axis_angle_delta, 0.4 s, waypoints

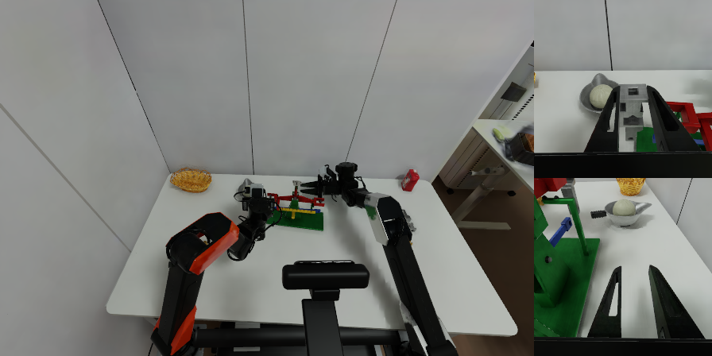R 518 -34 66, 8 98 -15, 100 -9 0, 23. L 428 134 141, 99 3 -11, 2 -100 -1, 26. Camera -125 74 773, 70 4 -71, 5 -100 -1

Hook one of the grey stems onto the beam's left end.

right position: 0.0 0.0 0.0; gripper: 2.4
left position: -0.1 -0.1 0.4; rotation: -0.59 -0.73 -0.35 0.7; gripper: 0.0
